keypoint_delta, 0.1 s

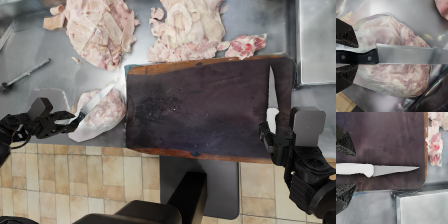R 144 627 -45, 0 93 37, 100 0 0, 51. L -613 641 -48, 8 99 7, 66 0 -75, 31. Camera 750, -30 95 -2, 95 30 0

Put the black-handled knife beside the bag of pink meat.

R500500500496500500505500500 L469500504479500523519500476
